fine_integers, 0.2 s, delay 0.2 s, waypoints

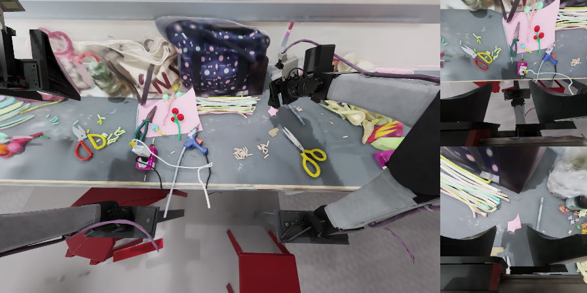R 474 -241 89, 63 32 -71, 50 -86 6, 72. L 270 363 317, 49 -1 -87, 1 -100 1, 87. Camera 46 -14 549, 40 2 -92, 2 -100 -1
47448,-24101,8926,-26723,-7513,-11334,7220,26981,36316,31747,30322,166,7904,8700

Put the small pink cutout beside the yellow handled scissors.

48671,-24828,6421,-26051,-8818,-10801,7364,26991,36315,31768,30317,169,7920,8700
